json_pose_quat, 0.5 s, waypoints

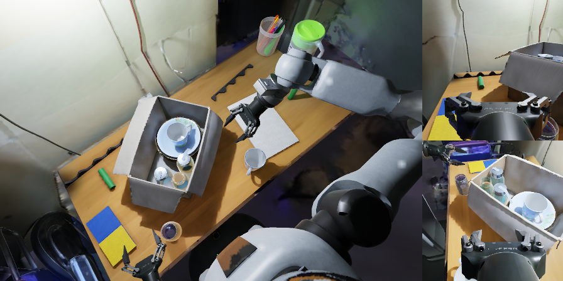R 354 -244 264, 12 60 -79, 98 -19 1, 71. L 294 211 150, 95 -16 -27, -16 -99 2, 102. Camera 147 11 963, 30 -25 -92, -63 -77 0
{"right": {"position": [0.354, -0.244, 0.264], "rotation": [0.202, -0.730, -0.603, -0.252], "gripper": 0.071}, "left": {"position": [0.294, 0.211, 0.150], "rotation": [0.056, 0.795, -0.059, 0.602], "gripper": 0.102}}

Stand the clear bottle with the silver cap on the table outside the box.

{"right": {"position": [0.401, -0.071, 0.225], "rotation": [0.065, -0.792, -0.602, -0.079], "gripper": 0.070}}
